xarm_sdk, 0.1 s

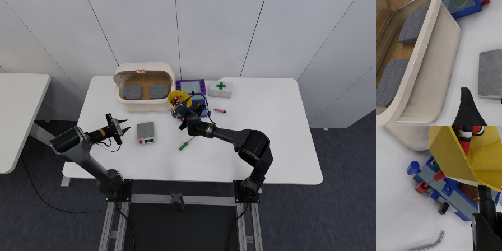R 348 -38 194, 70 6 -71, 54 -70 47, 15. L 311 306 137, 64 -59 -49, -74 -31 -60, 35. Camera -175 -42 1079, 45 2 -89, 1 -100 -2
right.set_servo_cartesian([348.5, -38.1, 194.1, 146.6, -31.5, 56.7])
right.set_gripper_position(127)
left.set_servo_cartesian([311.5, 306.3, 136.9, -129.3, -39.1, -105.2])
left.set_gripper_position(301)

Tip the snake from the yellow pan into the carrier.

right.set_servo_cartesian([347.1, -25.8, 196.3, 159.3, -34.0, 43.8])
right.set_gripper_position(0)
left.set_servo_cartesian([311.6, 306.3, 136.9, -129.3, -39.1, -105.2])
left.set_gripper_position(310)
